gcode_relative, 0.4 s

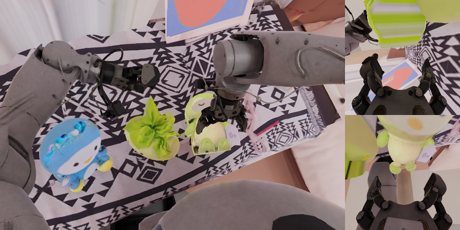R 265 -123 177, -50 -12 -86, 11 -99 8, 121. L 404 61 155, -15 -97 -19, 2 19 -98, 106. Camera 151 202 856, 22 -27 -94, -6 -96 26

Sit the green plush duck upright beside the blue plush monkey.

T1 G91 G1 X-17.3 Y-4.7 Z-25.4 A0.1 B-1.5 C-0.6 S120.6
